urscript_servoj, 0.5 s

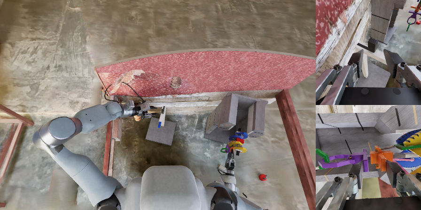R joints -116 31 9 98 -19 -23 73, 264 -461 301, 98 -22 2, -2 1 100, 38. L joints 113 55 -49 -103 -98 -17 27, 489 31 469, 21 -79 -57, -97 -26 0, 38. Camera 53 30 1549, 40 -1 -91, -1 -100 0
servoj([-2.0204, 0.5447, 0.1575, 1.7171, -0.3272, -0.3966, 1.2772]) # right
rq_move(160) # right
servoj([1.9784, 0.9552, -0.8468, -1.8057, -1.7028, -0.3037, 0.4794]) # left
rq_move(160) # left

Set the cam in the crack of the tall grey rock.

servoj([-2.0100, 0.6023, 0.2273, 1.6955, -0.3886, -0.3746, 1.2084]) # right
rq_move(170) # right
rq_move(164) # left
